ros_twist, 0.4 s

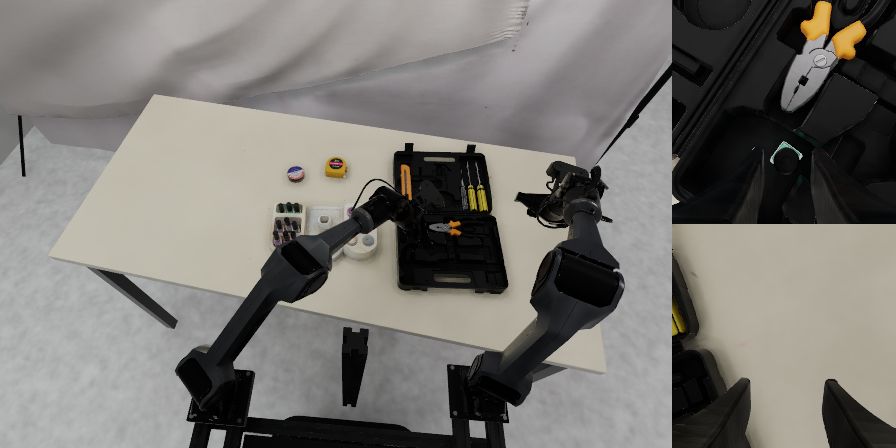R 380 -477 136, 33 -18 -93, -46 -89 0, 40. L 394 -190 61, 22 -44 -87, -89 -45 0, 25. Camera -132 15 962, 51 1 -86, 0 -100 -2

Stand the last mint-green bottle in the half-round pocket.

right_twist: {linear: {x: 0.000, y: 0.000, z: 0.000}, angular: {x: 0.00, y: 0.00, z: 0.00}}
right_gripper: {position: 0.040}
left_twist: {linear: {x: 0.001, y: -0.002, z: 0.002}, angular: {x: 0.01, y: 0.02, z: 0.00}}
left_gripper: {position: 0.019}
